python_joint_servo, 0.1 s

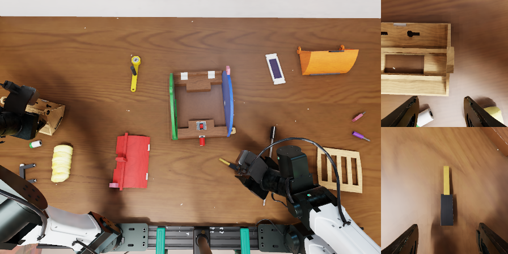R joints 18 57 11 -10 -25 -36, 184 -119 33, 37 56 -75, 86 -51 4, 48. L joints 43 103 74 -48 19 57, 308 477 100, 38 -7 -92, -24 -97 -3, 38. Camera 63 34 786, 32 0 -95, 1 -100 0
right.servo_j([0.312, 1.002, 0.189, -0.168, -0.440, -0.629])
right.gripper.move(0.048)
left.servo_j([0.753, 1.798, 1.295, -0.843, 0.340, 0.987])
left.gripper.move(0.038)

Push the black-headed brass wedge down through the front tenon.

left.servo_j([0.747, 1.834, 1.265, -0.801, 0.362, 1.002])
